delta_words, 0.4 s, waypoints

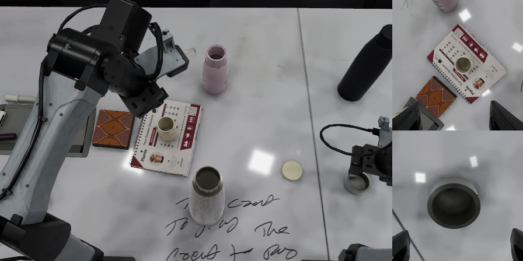R 396 821 258, -1 100 -1, 96 0 -28, 86. L -99 603 365, 22 91 34, 56 17 -81, 58. Camera 900, -1 91 42, 100 1 0

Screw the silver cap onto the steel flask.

R right 3 down 43 away 18 tipaway 4 tipright 1 close 1 L right 0 open 1
